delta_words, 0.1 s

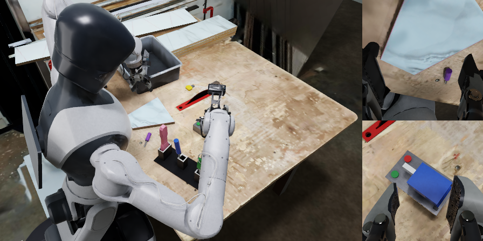R 151 815 827, 11 53 84, 99 0 -12, 53. L -196 899 1064, 17 98 -6, 94 -18 -30, 77. Camera 1037, 0 73 69, 100 0 0

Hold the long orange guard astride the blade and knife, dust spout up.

R right 0 close 1 L left 64 up 10 away 22 tipnear 3 ccw 10 tipright 2 open 1
